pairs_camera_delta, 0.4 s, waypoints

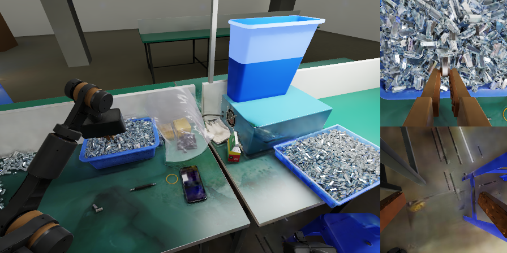R 428 488 746, 1 36 93, 100 -2 -1, 72. L -302 42 684, -9 47 88, 97 -16 19, 8. Base. Camera 590, -2 -80 -60

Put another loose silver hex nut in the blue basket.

R: position x=+0 y=+0 z=+0 rotation rx=+0.0 ry=+0.0 rz=+0.1 | L: position x=+3 y=+4 z=+18 rotation rx=+0.4 ry=+0.2 rz=+0.0 grip=-8
